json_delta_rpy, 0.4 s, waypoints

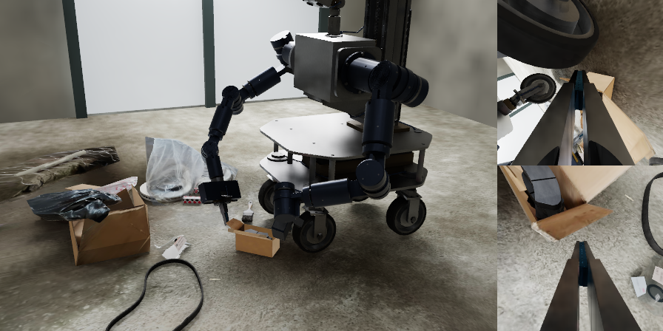R 399 -34 84, -2 60 -80, 95 27 18, 0. L 234 175 129, -32 -56 -76, 61 49 -62, 0. Camera 910 1612 944, -32 -88 -34, -94 34 0

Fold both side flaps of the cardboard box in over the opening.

{"right": {"position": {"x": -23.9, "y": 23.5, "z": 26.5}, "rotation": {"roll": 0.0, "pitch": 0.3, "yaw": 0.3}}, "left": {"position": {"x": 8.7, "y": -14.8, "z": -19.9}, "rotation": {"roll": -1.6, "pitch": 2.0, "yaw": 0.0}}}
